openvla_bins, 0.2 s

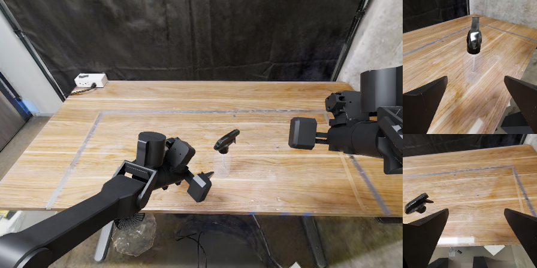R 270 3 478, -1 -4 100, 100 9 1, 86. L -5 86 584, 67 -8 74, 66 53 -53, 86. Camera 621, 0 -69 -72

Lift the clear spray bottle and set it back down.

118 125 129 122 124 136 255 132 131 134 132 130 124 255
